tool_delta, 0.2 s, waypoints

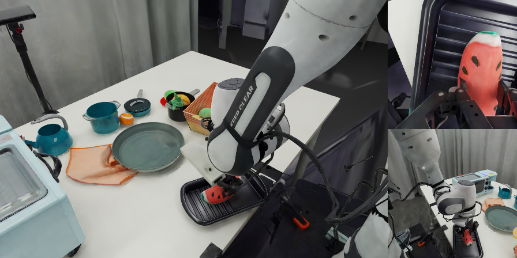R 77 606 493, -2 100 -1, -55 0 83, 38. Camera 642, 0 61 79, 100 0 0

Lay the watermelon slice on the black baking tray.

R500500500500500500462
